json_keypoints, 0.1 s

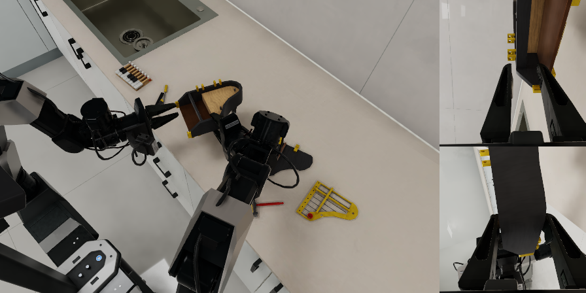R 425 -94 139, 27 90 -33, -17 -30 -94, 40. L 388 17 139, 91 -42 -2, -9 -15 -99, 27. Camera 96 -385 750, 40 33 -85, 63 -77 -1
{"right": {"points": [392.2, -202.3, 179.4, 430.0, -85.1, 167.6, 420.0, -103.1, 110.8]}, "left": {"points": [278.8, 67.3, 141.2, 385.5, 13.4, 115.8, 389.7, 20.2, 161.6]}}

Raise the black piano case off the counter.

{"right": {"points": [392.4, -202.2, 179.5, 426.6, -90.9, 148.7, 423.3, -96.9, 129.9]}, "left": {"points": [283.3, 65.7, 141.1, 390.2, 11.9, 116.0, 394.2, 18.6, 161.7]}}
